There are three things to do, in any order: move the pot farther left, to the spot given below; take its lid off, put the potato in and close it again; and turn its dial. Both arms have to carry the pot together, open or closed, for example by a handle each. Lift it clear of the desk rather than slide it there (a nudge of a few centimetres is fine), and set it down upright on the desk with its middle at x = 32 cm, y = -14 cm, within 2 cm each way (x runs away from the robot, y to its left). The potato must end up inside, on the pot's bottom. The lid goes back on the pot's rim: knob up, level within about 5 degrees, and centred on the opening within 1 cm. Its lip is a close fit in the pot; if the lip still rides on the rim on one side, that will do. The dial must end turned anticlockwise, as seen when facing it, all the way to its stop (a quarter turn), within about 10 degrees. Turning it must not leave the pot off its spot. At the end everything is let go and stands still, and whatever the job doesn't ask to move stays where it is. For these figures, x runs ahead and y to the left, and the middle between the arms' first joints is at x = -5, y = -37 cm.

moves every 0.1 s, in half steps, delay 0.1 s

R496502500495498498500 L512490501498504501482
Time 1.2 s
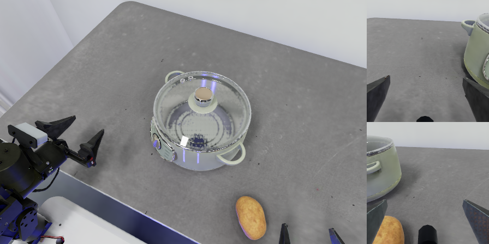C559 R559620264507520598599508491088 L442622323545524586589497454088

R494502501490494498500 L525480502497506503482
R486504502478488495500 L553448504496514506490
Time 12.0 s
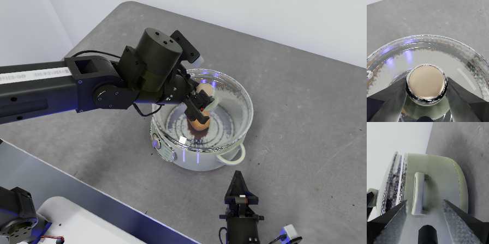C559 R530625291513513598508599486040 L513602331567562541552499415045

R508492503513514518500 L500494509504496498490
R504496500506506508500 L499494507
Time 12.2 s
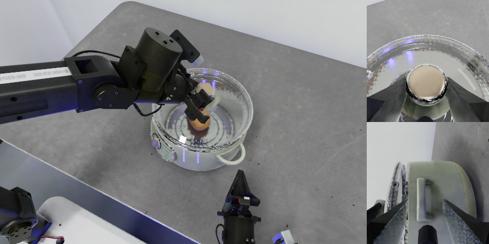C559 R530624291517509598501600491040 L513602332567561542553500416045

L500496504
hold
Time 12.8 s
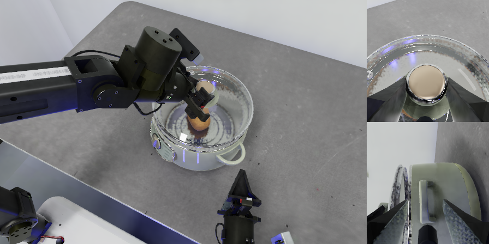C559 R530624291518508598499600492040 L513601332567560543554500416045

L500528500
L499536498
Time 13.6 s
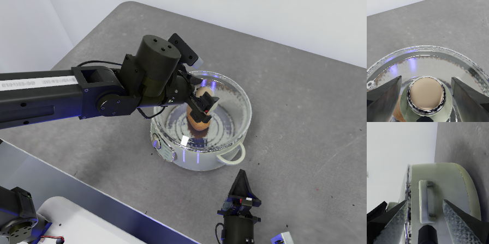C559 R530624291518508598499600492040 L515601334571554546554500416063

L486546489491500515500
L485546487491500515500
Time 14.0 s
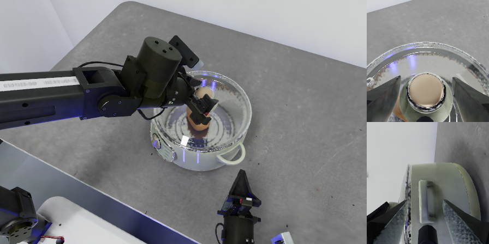C559 R531624291518508598499600492040 L513605333568558545554501416063

L475490483
L445476466511506504490
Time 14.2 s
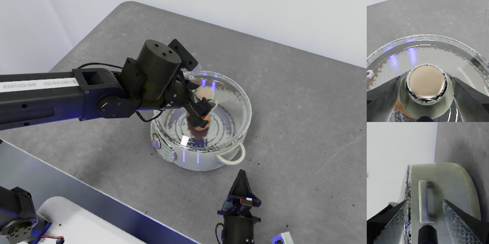C559 R531624291518508598499600492040 L511605331567559544555501416063

L419476454520512506490
L398498446540522510494
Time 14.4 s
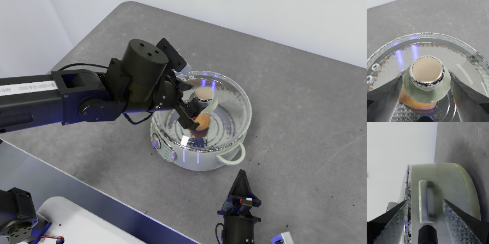C559 R531624291518508598499600492040 L504602327568557545552505415054

L389518446556528512500
L392536447566532514500
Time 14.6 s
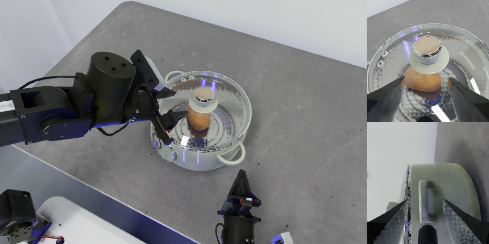C559 R531624291518508598499600492040 L492604321571552548545520413054

L401542449569536512500
L431566459567534511500
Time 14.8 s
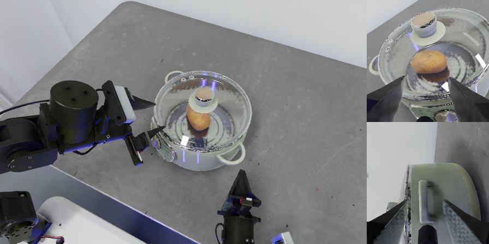C559 R531624291518508598499600492040 L481609316573544552535540415054

L460586466564534510500
L485568478547526507500
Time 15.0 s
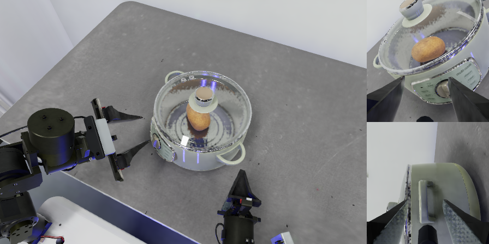C559 R531624291518508598499600492040 L476619312576539551524557421054

L499532487533518500500
L506502495520510495500
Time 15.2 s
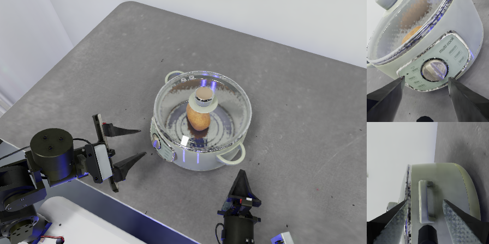C559 R531624291518508598499600492040 L476624311579535551518566427054

L504498498510504498500
L504494498
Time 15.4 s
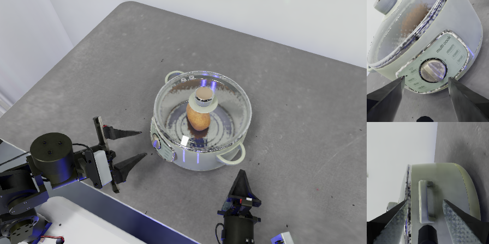C559 R531624291518508598499600492040 L476623311580532551518568429054

hold
hold
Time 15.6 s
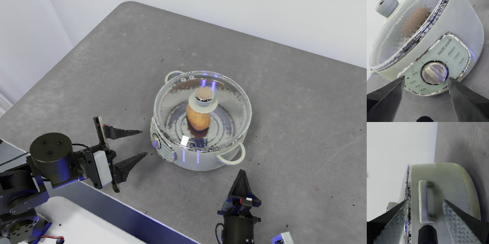C559 R531624291518508598499600492040 L476623311580532551518568429054

hold
L505508502501500497500
L511516506
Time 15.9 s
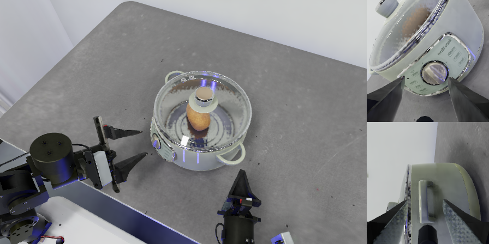C559 R531624291518508598499600492040 L477624311580532551518568429054

L520522510504500494500
L529524515506500489500
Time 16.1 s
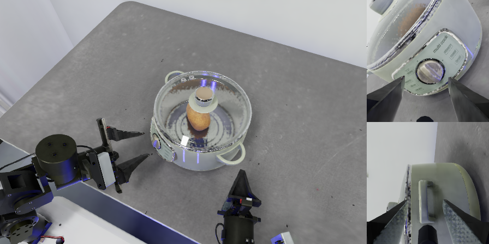C559 R531624291518508598499600492040 L478628312580532550517568429054

L527510516506498489500
L523490516508498488500
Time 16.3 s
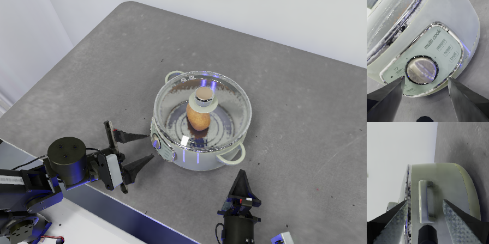C559 R531624291518508598499600492040 L481631313581530551518569430054

L517490512503498492500
L516496510
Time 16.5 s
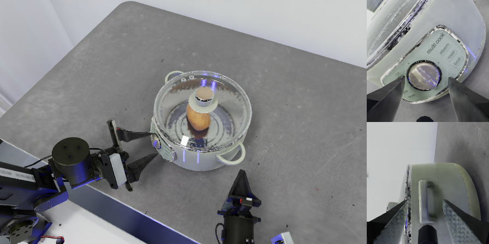C559 R531624291518508598499600492040 L482630314581528552520569431054

L510498507501500497460
L503498503499500498460
